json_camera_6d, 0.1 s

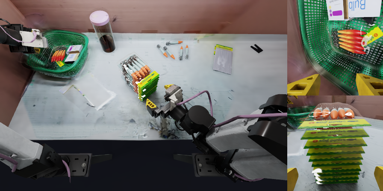R 59 -4 494, -63 -64 44, 77 -58 27, 93. L -488 -237 547, 2 -21 98, -1 98 21, 43. Camera 554, 0 -42 -91
{"right": {"position": [0.059, -0.004, 0.494], "rotation": [-0.080, -0.508, -0.858, 0.772, -0.576, 0.269], "gripper": 0.093}, "left": {"position": [-0.488, -0.237, 0.547], "rotation": [1.000, 0.015, -0.018, -0.011, 0.977, 0.215], "gripper": 0.043}}

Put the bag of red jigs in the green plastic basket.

{"right": {"position": [0.059, -0.004, 0.494], "rotation": [-0.079, -0.509, -0.857, 0.772, -0.576, 0.271], "gripper": 0.094}, "left": {"position": [-0.487, -0.240, 0.521], "rotation": [0.999, 0.032, -0.023, -0.026, 0.971, 0.239], "gripper": 0.044}}
